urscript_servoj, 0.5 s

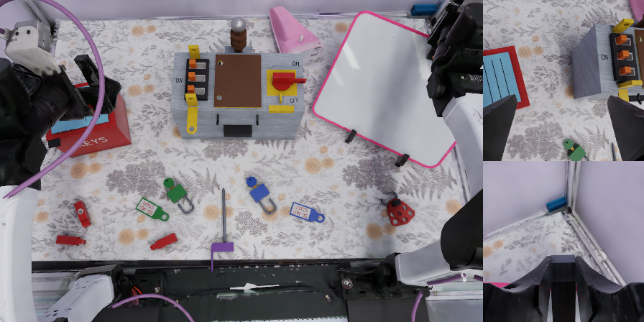R joints -8 98 79 4 20 3, 512 -430 281, 86 -46 -23, -47 -88 3, 24. L joints 5 70 77 -35 17 -8, 361 290 318, 86 -21 -47, -9 -96 26, 88. Camera 22 27 893, 31 -1 -95, -3 -100 0
servoj([-0.1370, 1.7018, 1.3762, 0.0740, 0.3496, 0.0604]) # right
rq_move(186) # right
servoj([0.0955, 1.2275, 1.3355, -0.6166, 0.2951, -0.1411]) # left
rq_move(1) # left

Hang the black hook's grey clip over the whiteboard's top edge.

servoj([-0.1421, 1.7181, 1.3873, 0.1271, 0.3727, 0.0634]) # right
rq_move(218) # right
